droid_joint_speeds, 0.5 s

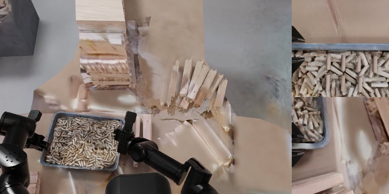R joints -35 -2 66 -63 -88 7 -54, 530 70 49, 59 11 -80, -18 -95 -26, 21. L joints -67 40 -101 -33 70 58 -40, 453 452 48, -4 -21 -98, -15 -97 21, 26. Camera 10 -9 1320, 49 -3 -87, -5 -100 1

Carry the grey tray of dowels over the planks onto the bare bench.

[0.00, 0.00, 0.00, 0.00, 0.00, 0.00, 0.00, 0.80, 0.00, 0.00, -0.01, -0.01, 0.00, 0.00, 0.00, 0.75]
